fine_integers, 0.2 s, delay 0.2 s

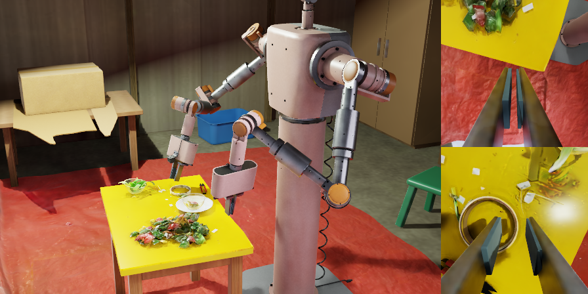R 454 -211 54, 32 12 -94, 35 -94 0, 25. L 417 314 149, 5 -20 -98, -97 -23 0, 4. Camera 938 1682 893, -32 -88 -34, -94 34 0
45383,-21072,5425,-29855,-5342,-5253,2478,41704,31397,14946,23542,-18674,2422,407

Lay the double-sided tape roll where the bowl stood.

45429,-21414,3009,-29862,-5278,-5255,2414,41713,31404,14952,23556,-18675,2413,348
